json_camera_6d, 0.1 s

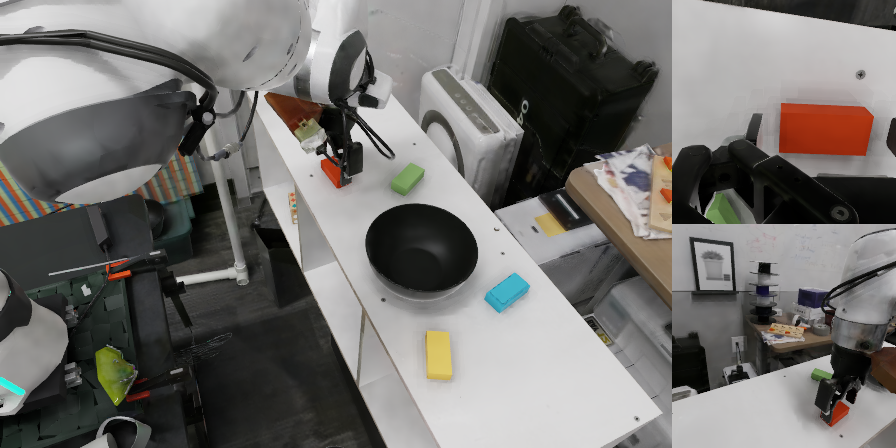R -6 -102 929, -3 65 76, -50 -67 55, 89. Camera 974, 0 -64 -77
{"arm": {"position": [-0.006, -0.102, 0.929], "rotation": [-0.863, 0.365, -0.348, -0.503, -0.669, 0.547], "gripper": 0.089}}

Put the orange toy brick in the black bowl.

{"arm": {"position": [0.000, -0.103, 0.936], "rotation": [-0.872, 0.372, -0.316, -0.489, -0.670, 0.559], "gripper": 0.089}}
